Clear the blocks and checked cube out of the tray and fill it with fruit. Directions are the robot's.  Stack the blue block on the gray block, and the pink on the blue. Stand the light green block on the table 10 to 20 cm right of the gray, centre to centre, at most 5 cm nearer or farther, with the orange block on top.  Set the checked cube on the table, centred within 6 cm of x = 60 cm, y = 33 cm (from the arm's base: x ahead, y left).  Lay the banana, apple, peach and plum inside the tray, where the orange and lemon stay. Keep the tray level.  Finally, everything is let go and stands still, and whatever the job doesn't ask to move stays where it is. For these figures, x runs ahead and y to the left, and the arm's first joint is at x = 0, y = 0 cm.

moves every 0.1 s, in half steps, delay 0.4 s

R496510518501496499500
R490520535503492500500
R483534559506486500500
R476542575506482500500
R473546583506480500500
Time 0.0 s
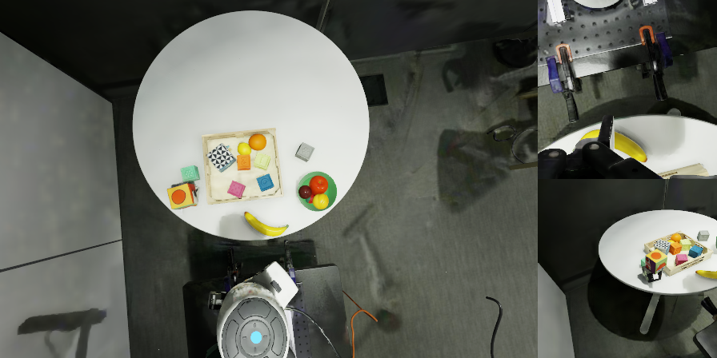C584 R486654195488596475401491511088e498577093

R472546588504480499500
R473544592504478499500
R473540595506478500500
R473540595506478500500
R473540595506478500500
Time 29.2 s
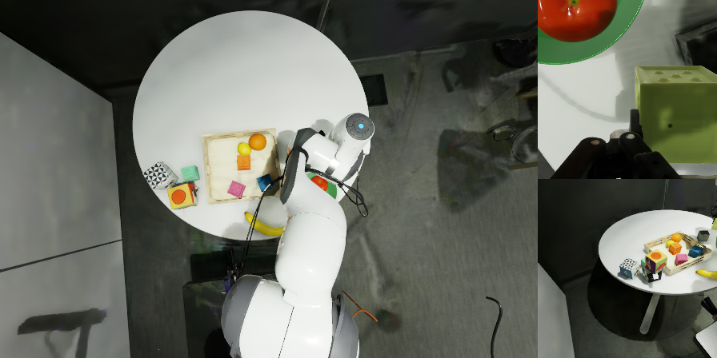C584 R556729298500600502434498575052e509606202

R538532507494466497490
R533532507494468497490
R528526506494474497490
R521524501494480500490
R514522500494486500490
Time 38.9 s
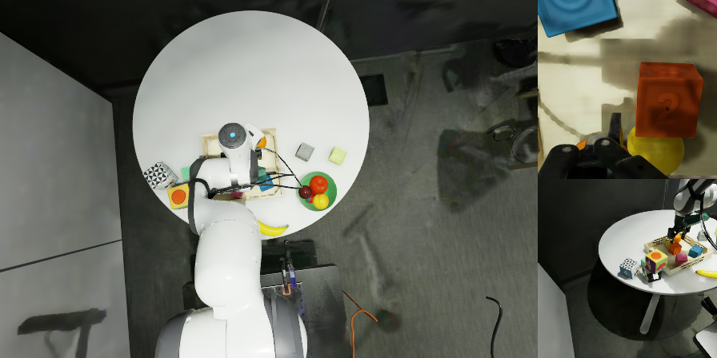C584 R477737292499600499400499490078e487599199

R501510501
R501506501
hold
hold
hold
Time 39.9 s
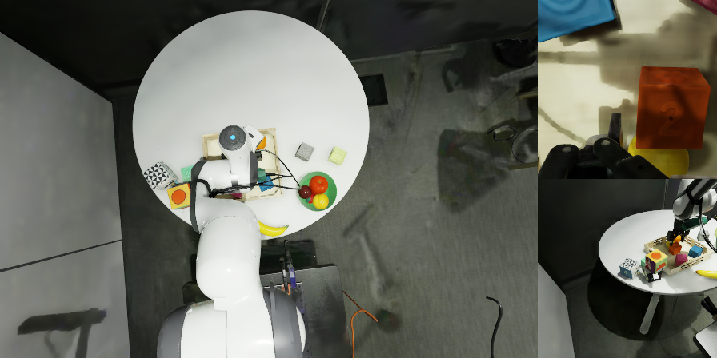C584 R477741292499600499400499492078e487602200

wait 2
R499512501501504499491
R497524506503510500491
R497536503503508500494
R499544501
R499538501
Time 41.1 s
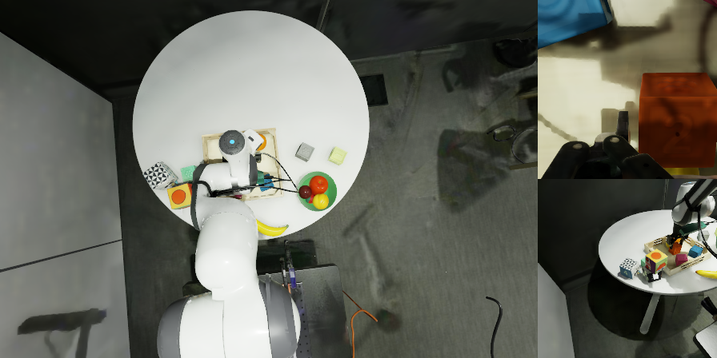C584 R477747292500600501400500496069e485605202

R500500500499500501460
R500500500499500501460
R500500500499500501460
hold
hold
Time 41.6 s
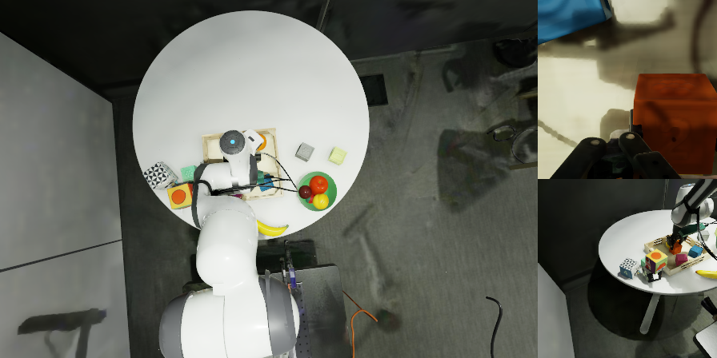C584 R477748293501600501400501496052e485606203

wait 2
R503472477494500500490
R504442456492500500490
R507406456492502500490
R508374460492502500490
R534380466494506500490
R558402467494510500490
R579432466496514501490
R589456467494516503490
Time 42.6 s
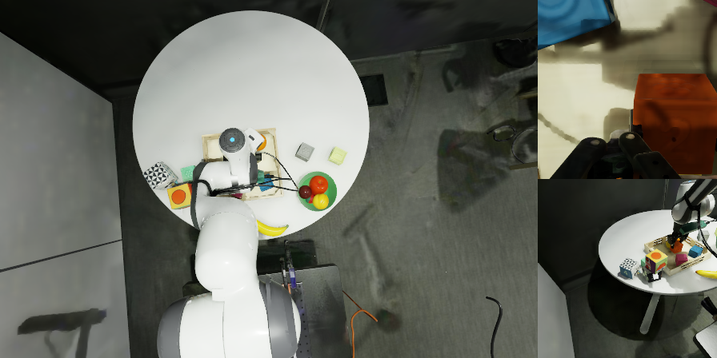C584 R478745292501600500400501496052e485604202

R590466469496514504490
R588470472496514504490
R583468476496512504490
R581468476496512504490
R579468480497512506490
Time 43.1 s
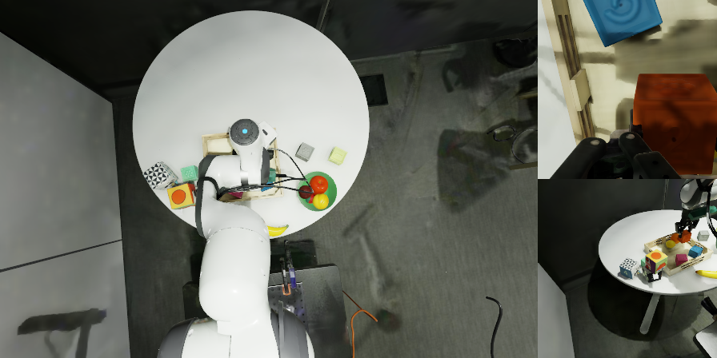C584 R490729292502600499400502504052e489595196

R579468483497512506490
R582472491497512506490
R582474500500512506490
R552480501500508506490
R554484506500508506490
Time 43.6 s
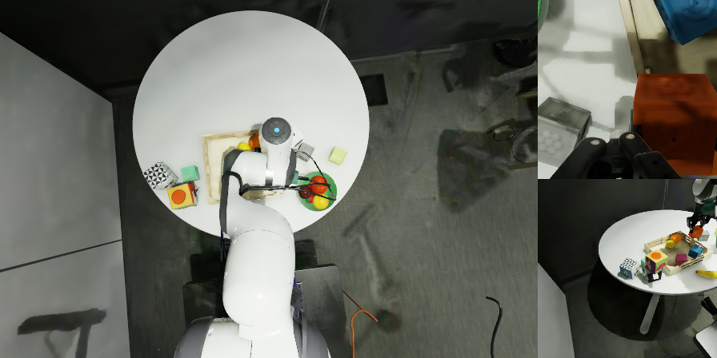C584 R509726292502600498401503513052e495594195

R558490510499510504490
R545494508499506504490
R555496513499508504490
R565498517500508506490
R551500514500506506490
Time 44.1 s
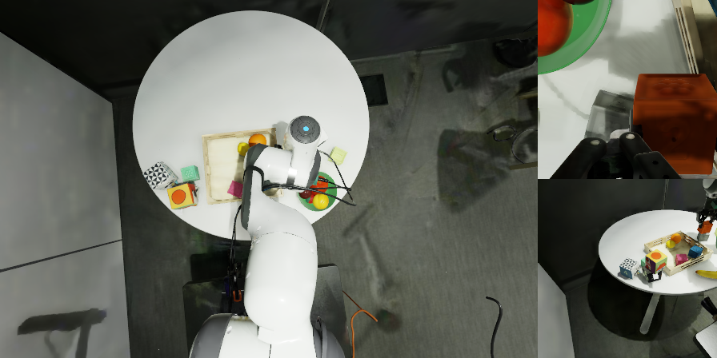C584 R524723293502600499402502521052e500594195

R561498510499508504490
R568498506499510504490
R578496507499510504490
R586496507499512504490
R589498507497512506490
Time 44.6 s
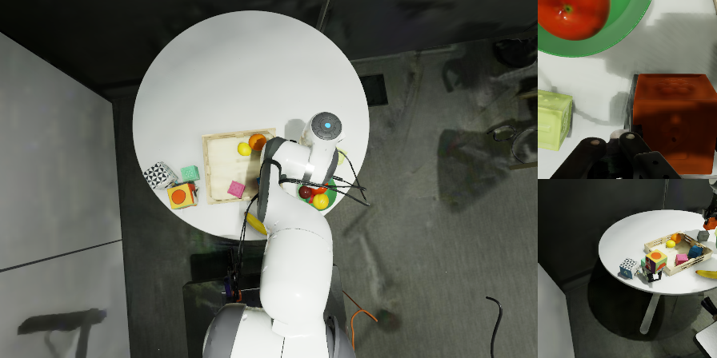C584 R536722295502600501404502527052e504596196

R589500507499512507490
R589506510499512507490
R588508511500512506490
R559508511499508504490
R548516511499506504490
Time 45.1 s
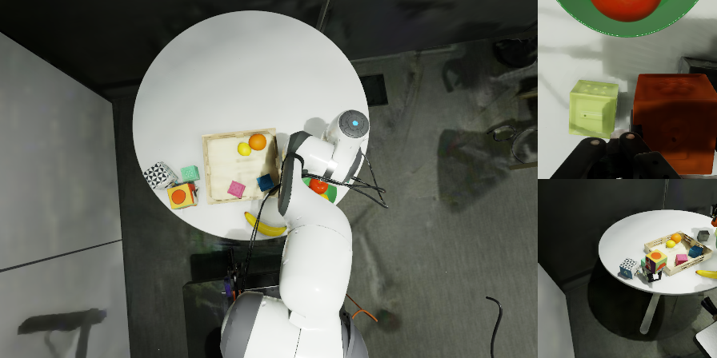C584 R552722296503600500407502536052e510600198

R540520511499506504490
R537522511500506506490
R531518508499506507490
R520520506499504507490
R508520506
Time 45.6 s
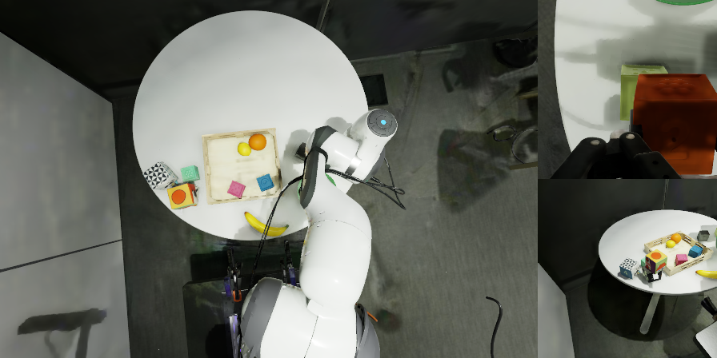C584 R567723297503600500409502542052e516606200

R501522507
R497520506
R499520504
R499518504
R499518504
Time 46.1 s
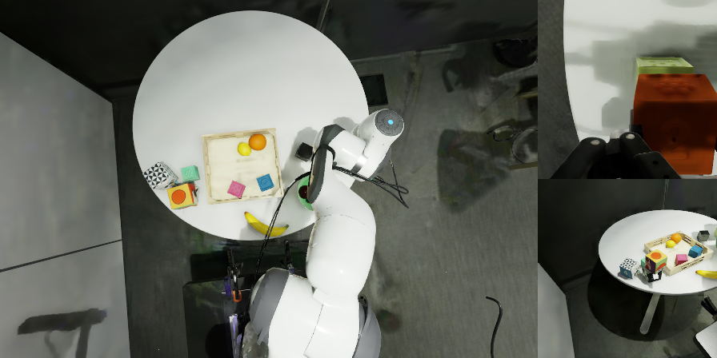C584 R572727298502600500411502545052e519611203

R499512504
R499506504
R499502504
hold
hold
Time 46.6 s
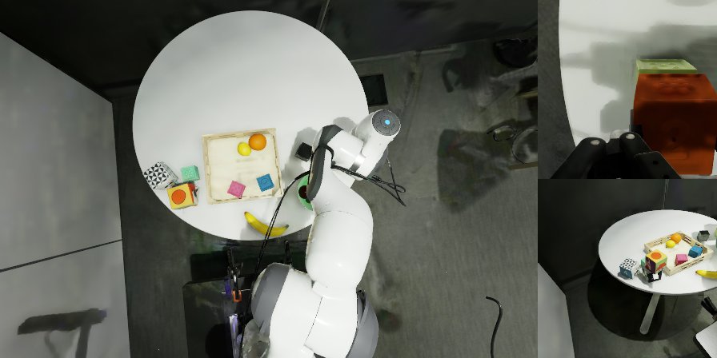C584 R572731299502600499411502545052e519614204

hold
R496500499
R496500499
hold
R496498499
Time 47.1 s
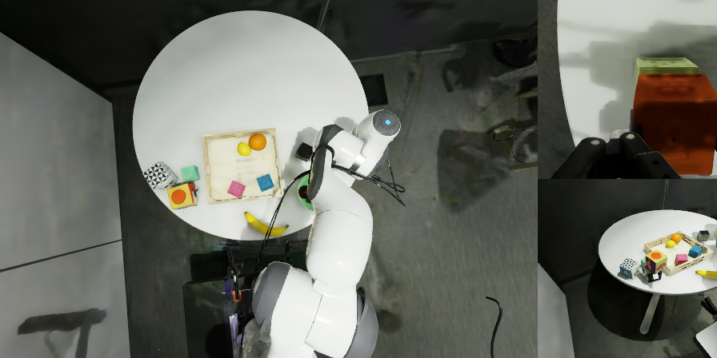C584 R573732299502600499411502545052e520615204

R496498499
R496498499
hold
hold
hold
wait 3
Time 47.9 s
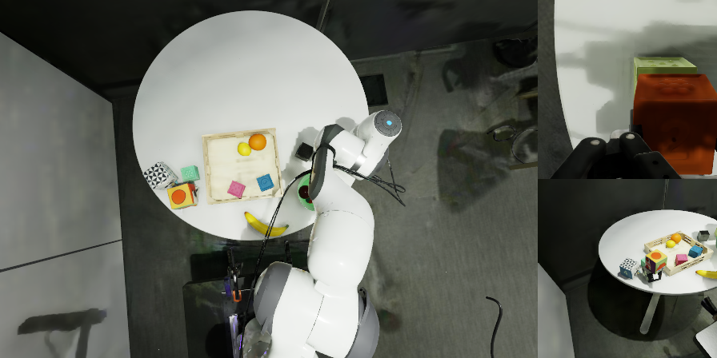C584 R572732300500600500411500545052e520615204

hold
R500508500501500499490
R501516501
R503524503
R503530503
R504528504
R506524508
R506516511506500497523
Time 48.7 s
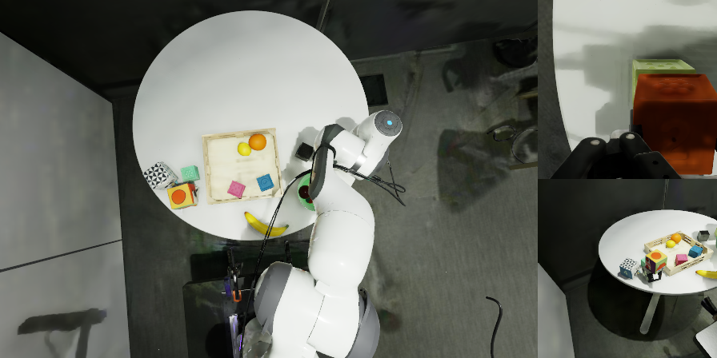C584 R572733299499600500411500545052e520615204

R507510513507500496523
R507508513507500496523
R507506510504500496516
R507508510504500496507
R507508510504500496500
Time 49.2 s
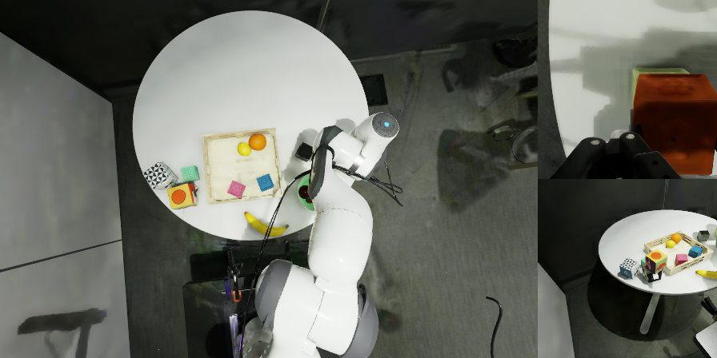C584 R571736298499600498411500545056e521617205

R506508508504500496500
R506508508504500496500
R506508508504500496500
R506508508504500496500
R507508510504500496500
R506506506
R496476487499500499500
R487444470493500501500
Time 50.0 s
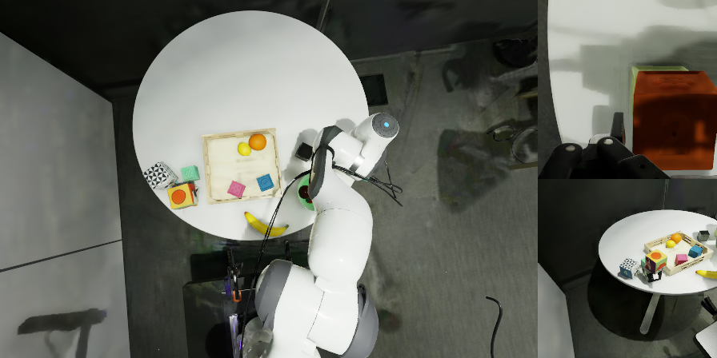C584 R571736299499600499411499545075e521617205

R479412467493496501500
R470386462493490501500
R449398455494482500500
R431422448496476499500
R414456439494472497500
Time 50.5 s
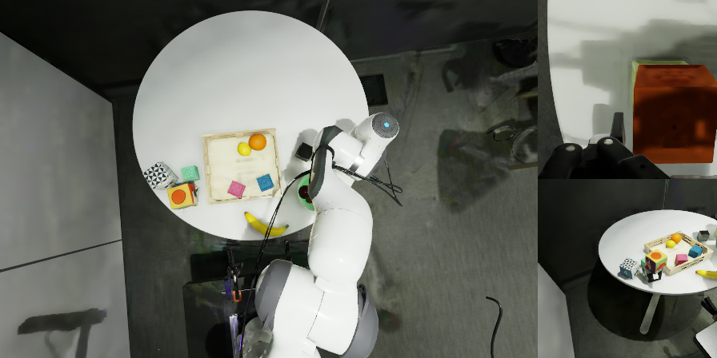C584 R572734300499600500411499545075e520616204

R407478435496472496500
R408490439497472494500
R411494442500470494500
R411494439500470494495
R412494435500470494495
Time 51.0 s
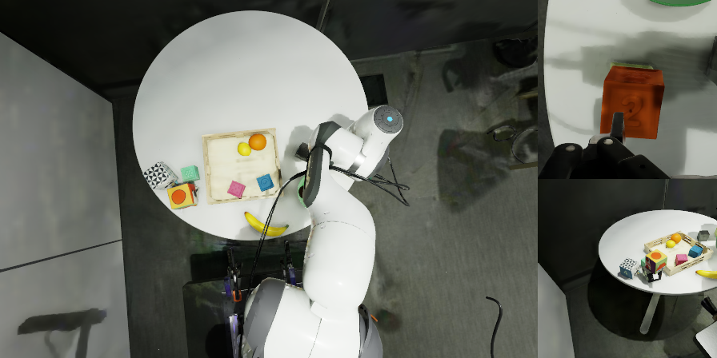C584 R563721298497600500406498534075e516605199

R414494434500470494500
R412494432500470494500
R414496434500470494500
R414498434500470494500
R415500435500470494500
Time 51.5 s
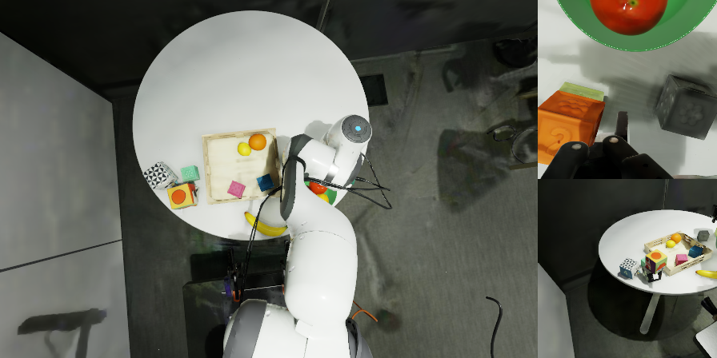C584 R545722292498600500401498517070e510597195

R415502435501470496500
R417504436501470496500
R418506438503470494500
R419508439503470494500
R419510442503470494500
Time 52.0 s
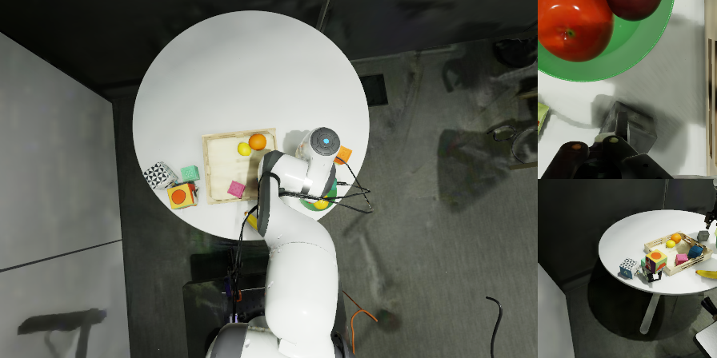C584 R528724285498600499400498499070e505591191

R421514443501470496500
R425518445501470496500
R450510456501478496500
R462516462503480494500
R470518467503480494500
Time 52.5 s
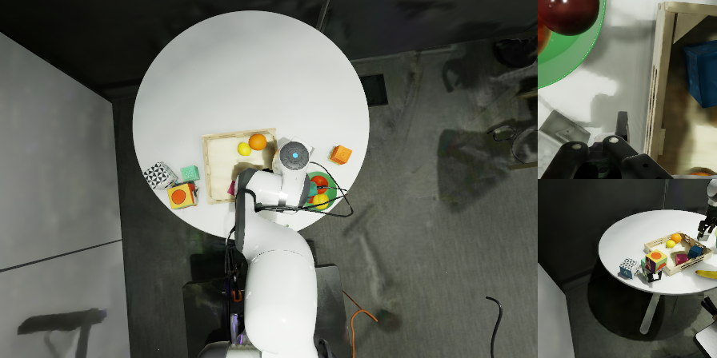C584 R511728278498600500402498481070e500588188

R473520470503480494500
R477518475501484496500
R487522482501490496500
R497524489501492496500
R501526493501494496500
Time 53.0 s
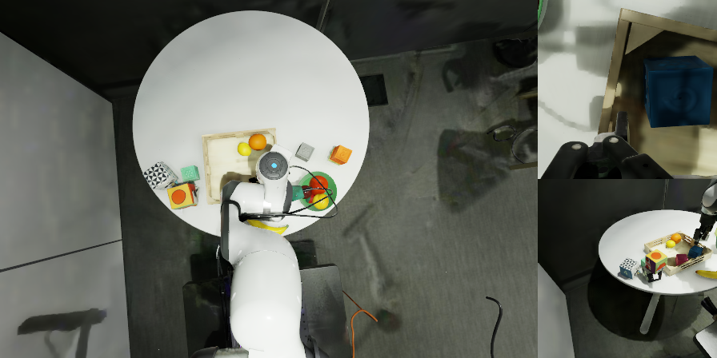C584 R501733273498600499405498468070e498587188

R503526494501496496500
R503524497501496496500
R503524500501496496500
R503522503501496496500
R503518503501496496500
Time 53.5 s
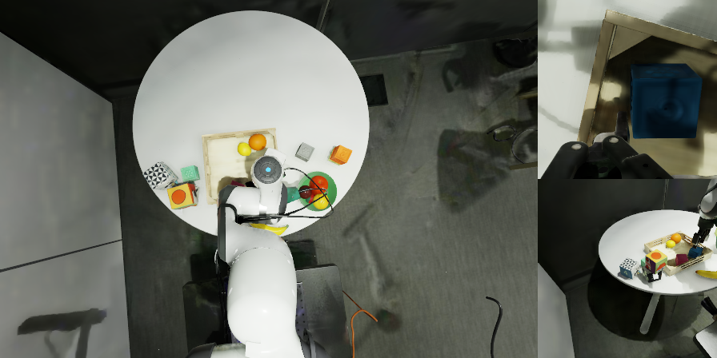C584 R498737271498600499407498464070e497589189

R503512503501496496500
R503506503501496496500
R503504503501496496500
R503502503501496496500
R503502500501496496500
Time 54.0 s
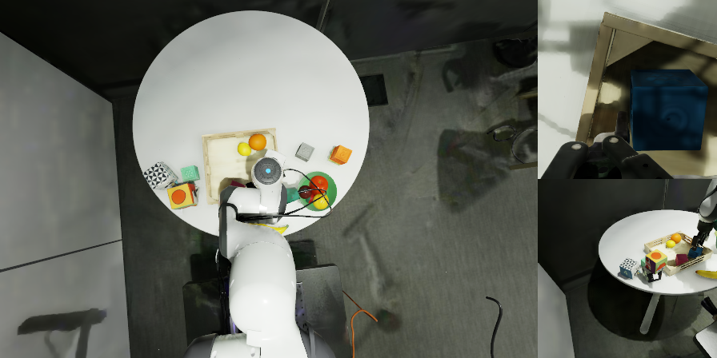C584 R498740271498600499407498463070e497590191

hold
hold
hold
hold
hold
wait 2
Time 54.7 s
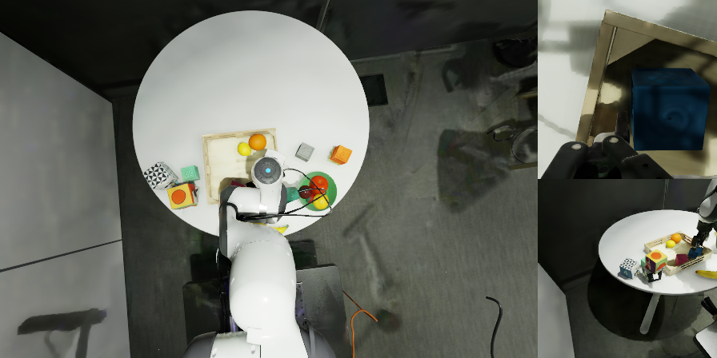C584 R498741271498600499407498463070e497591192

hold
hold
hold
hold
hold
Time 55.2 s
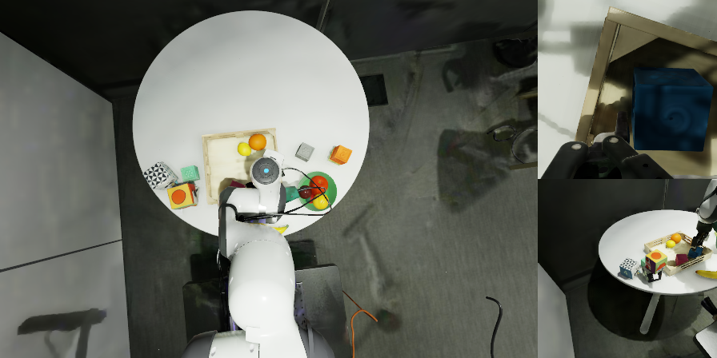C584 R498741271500600499408500461070e497591192

hold
hold
hold
hold
R499510504503502500500
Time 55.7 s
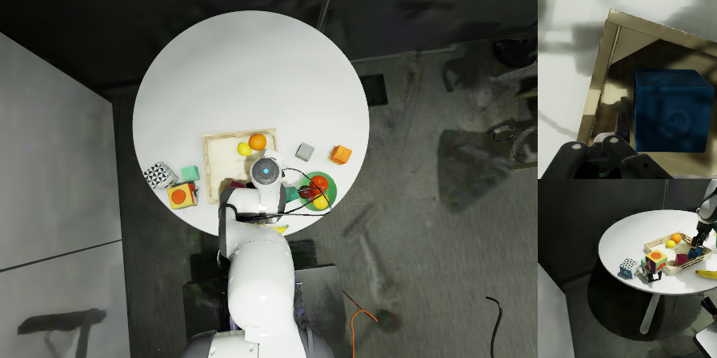C584 R498741271500600499408500462070e496591192

R500522508
R499534507
R500544506
R500542506
R501536507
R501524510500502500460
R501514513500502500460
R501508516500500500460
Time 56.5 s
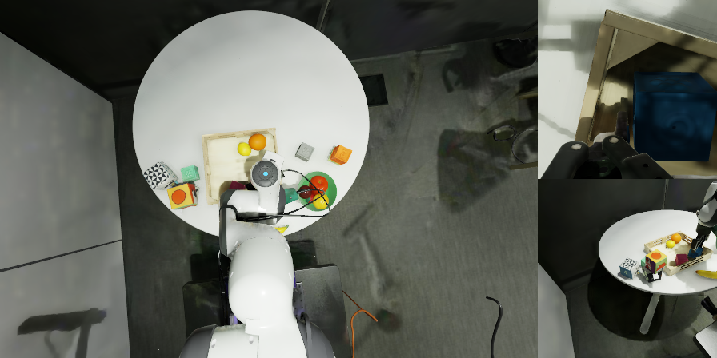C584 R498745271500600501407500463070e496593194

R500506517500500500460
R500506514500500500460
R500506514500500500460
R501506513500500500460
R501506513
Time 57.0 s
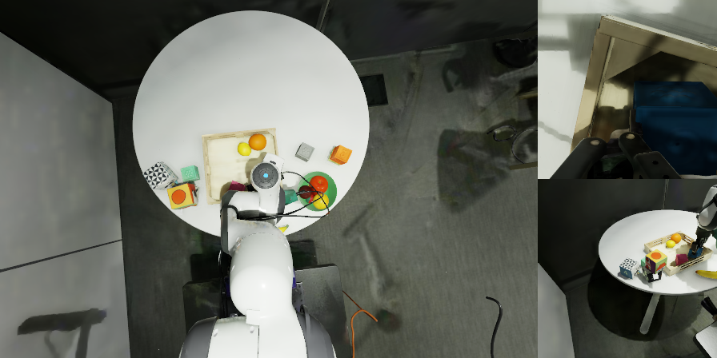C584 R498748270500600501407500463052e496595195

R501506513
R501506513
R500506511
R500480497494500500490
R499454479492500500490
R500416477492502500490
R500380477492504500490
R516368490494518500490
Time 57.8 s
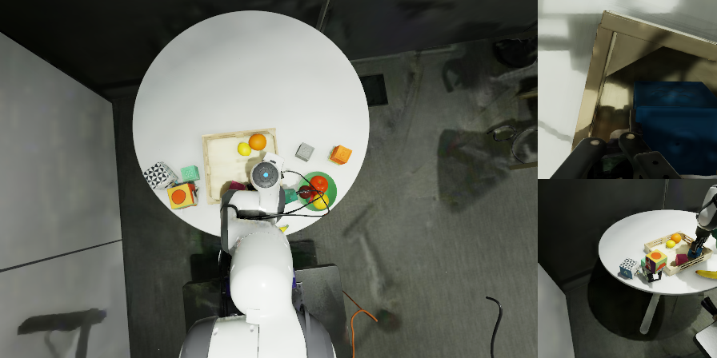C584 R498748271500600501407501463052e496594195

R530372496494530500490
R547398504494538500490
R552424513493540501490
R555446524494540503490
R555460535494540506490
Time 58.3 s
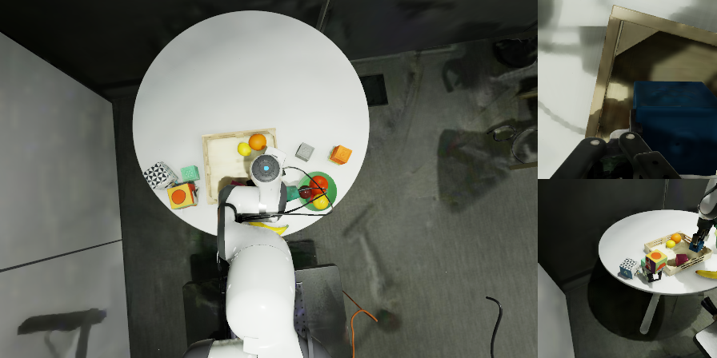C584 R500735273501600500405501467052e496589190

R557472545496540507490
R559482554496540507490
R541494541496528507490
R541502544496528507490
R544504549497532506490
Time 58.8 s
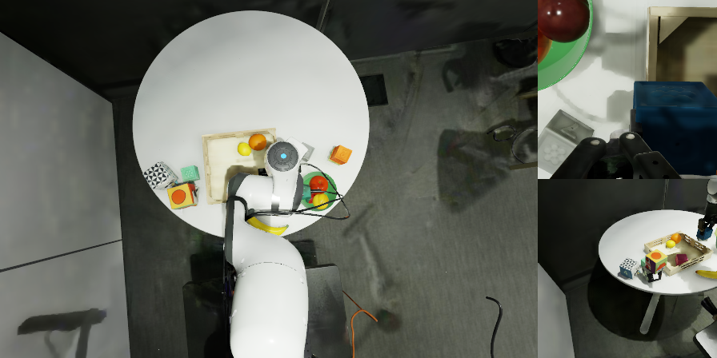C584 R512722278503600500400503491052e498585185

R531504540496526507490
R538506547496528507490
R547508552497532508490
R534508542499526507490
R541512544497528508490
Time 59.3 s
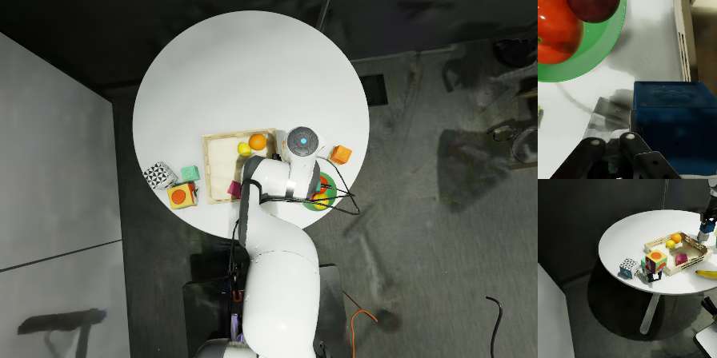C584 R523720287503600501401503511052e500588189

R544516544497530508490
R533514535494524508490
R528524534494524508490
R521530530496524510490
R517534528497524508490
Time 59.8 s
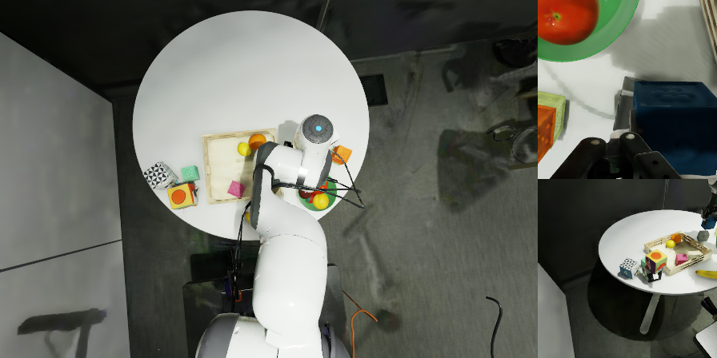C584 R532720295504600502404503528052e502594194

R513528521497518508490
R504528516497512508490
R499524510496508510490
R496522507496506510490
R494522506496504510490
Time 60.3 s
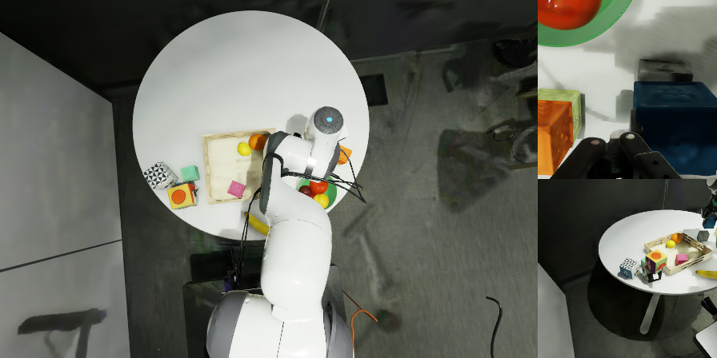C584 R538725300504600502409503542052e504601200

R493520504497504508490
R492520503497504508490
R492520503497504508490
R493514504499502510490
R493510504499502510490
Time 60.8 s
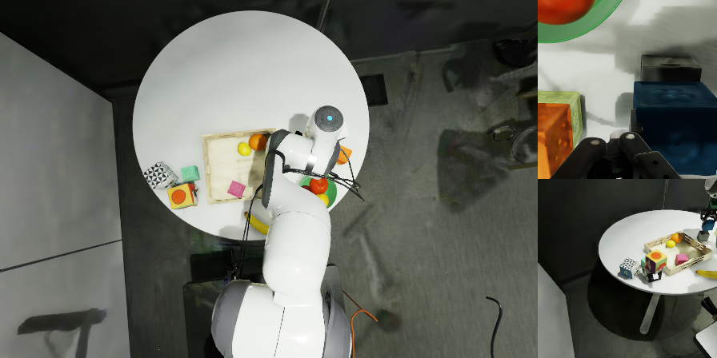C584 R540729302504600501411503545052e505605202

R493504504499502510490
R492502503499502510490
R492500503499502510490
R492502500499502510490
R492502500499502510490
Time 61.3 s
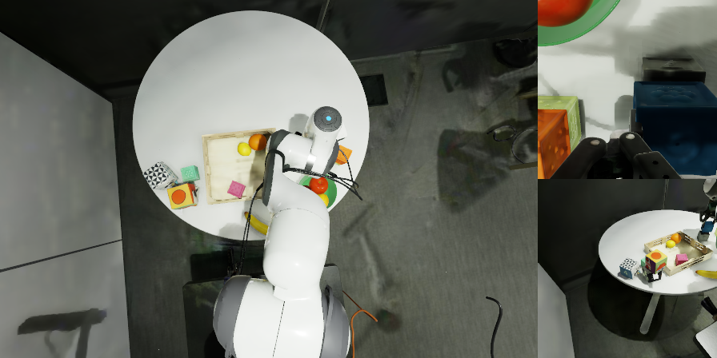C584 R540732302504600500411504545052e505607203

R492502500499502510490
R492502500499502510490
R492502500499502510490
R492500500499500507490
R493500499497498506490
R493500499
R493500499
R496500499
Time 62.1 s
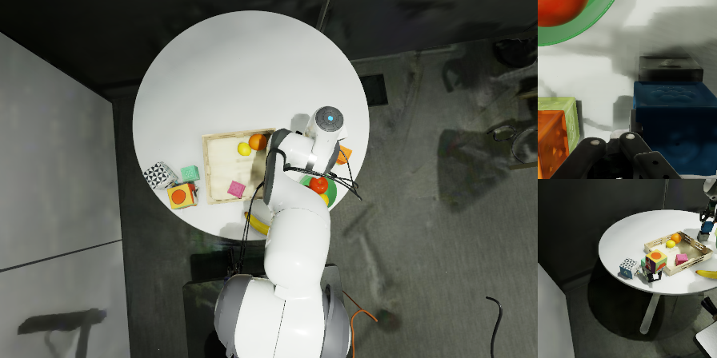C584 R540732303502600501412502547052e505607204

R496500499
hold
hold
R494508500501498501490
R493516501
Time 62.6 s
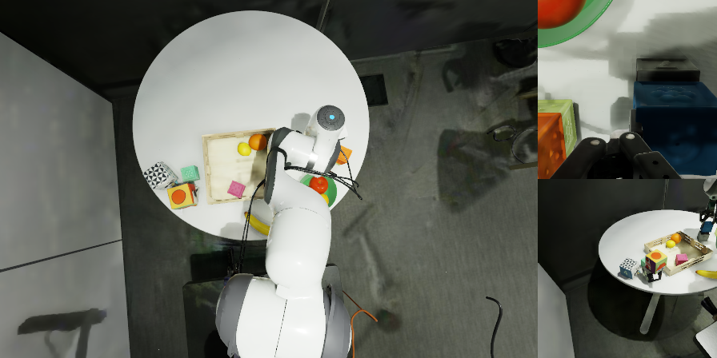C584 R539732303501600500411501547052e506608204

R496524501
R497528503
R501524504
R503518508
R503512508506500497528
R503510508506500497528
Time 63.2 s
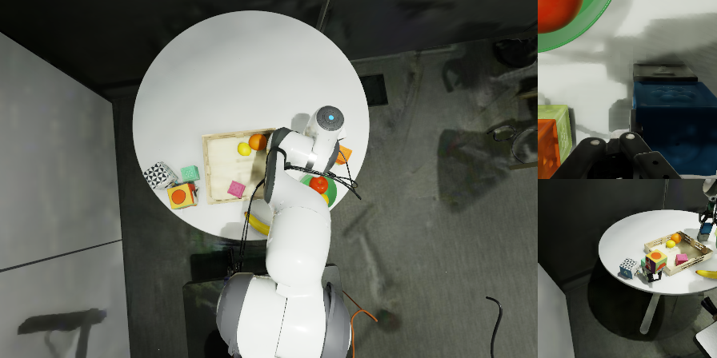C584 R538734302500600499411500546052e506608204

R503510508506500497528
R504508507506500497520
R503506508506500497512
R503504508506500497500
R503504508
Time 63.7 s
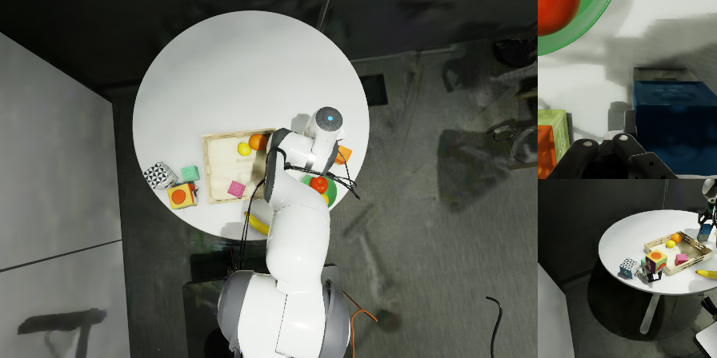C584 R538736302500600498411500546064e506610205

R503504508
R503504508
R501504504
hold
hold
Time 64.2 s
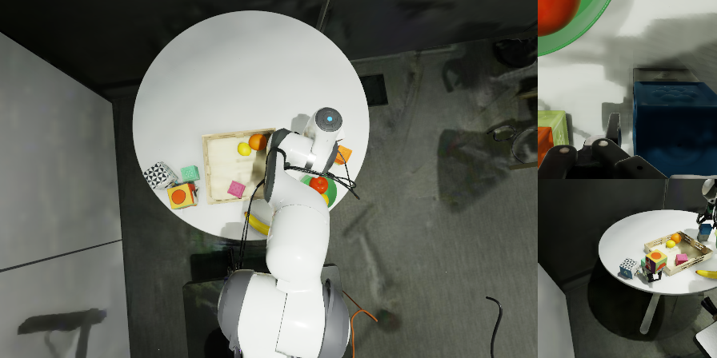C584 R538737302500600499411500546080e506610205

R499498496
R494470477496500501500
R489444460492500503500
R482418456492500503500
R475396452492500503500
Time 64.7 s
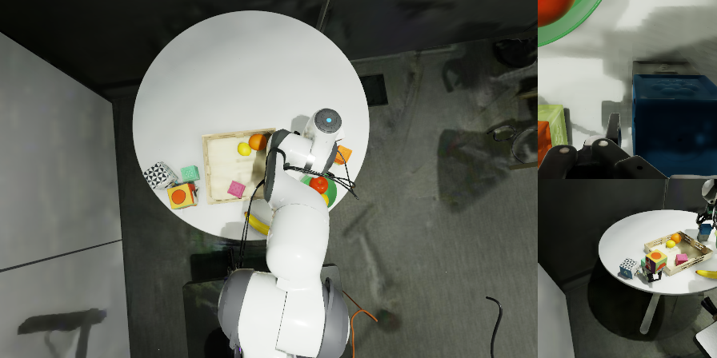C584 R538737303501600501411500546080e506610205

R455410446493498501500
R436434439494498500500
R422464431494498497500
R417482431
R418490435499500496494
R425492439500500494494
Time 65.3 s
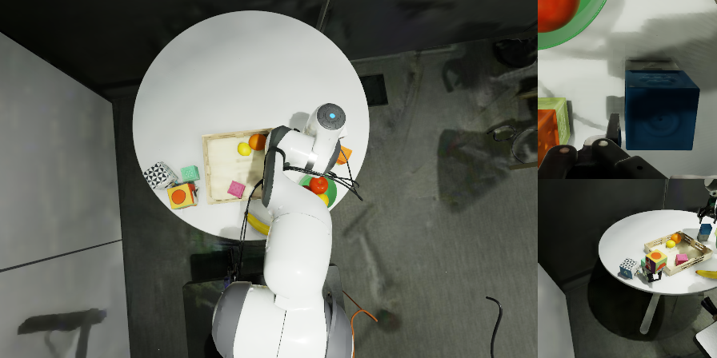C584 R535726302499600501411499545080e505603201

R426490435500500494494
R426488432
R425486431500500494500
R426486429
R426488429499498496500
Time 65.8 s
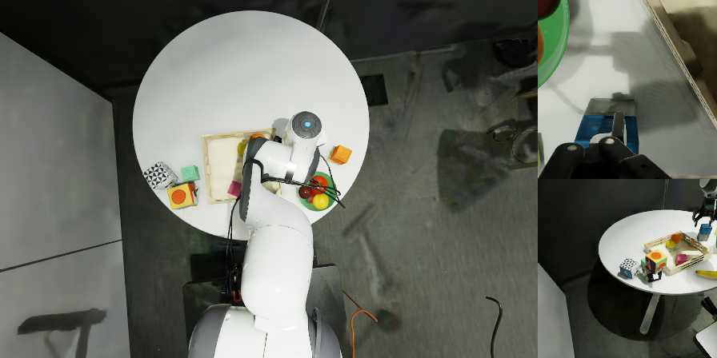C584 R519725295498600500410498543074e498596196

R426490429
R428492431
R428494434501500496500
R428496434
R428498434501498496500
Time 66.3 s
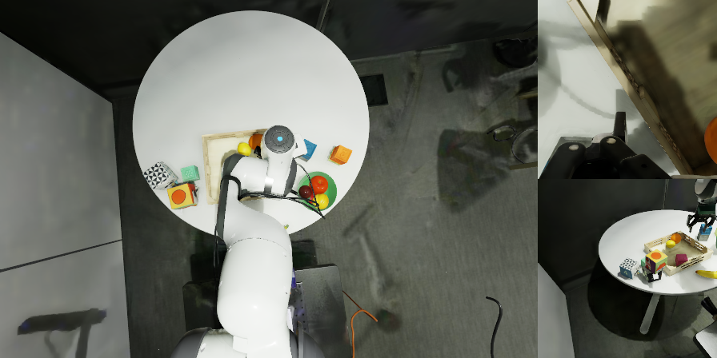C584 R504726287498600500409499542072e493591192

R429500435
R431502436
R432506438
R435510441500498494500
R456504453
